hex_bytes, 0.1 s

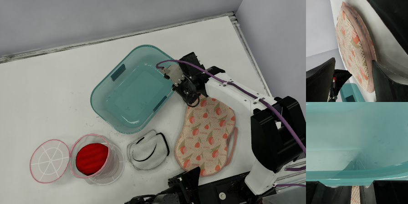R 137 772 281, -22 96 19, 66 0 75, 9. L 143 744 -5, 85 39 36, -36 92 -16, 61. Camera 792, 0 94 33, 100 0 0

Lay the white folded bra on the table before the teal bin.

800800800800800800FFF8048057FF800800800528
